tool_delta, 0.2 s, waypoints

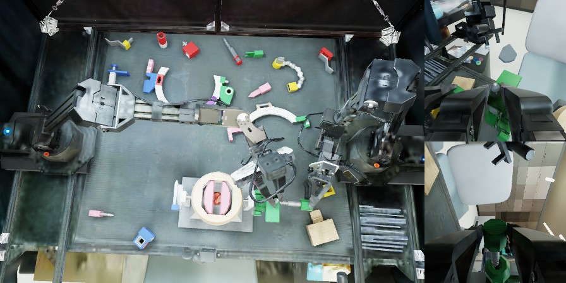R 258 887 73, -32 3 -95, -2 -100 -2, 27. L 151 793 75, 39 46 -80, -89 -1 -45, 12. Camera 1008, 0 96 27, 100 0 0

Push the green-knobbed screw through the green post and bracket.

R494499503500500500473 L498498499500500499488
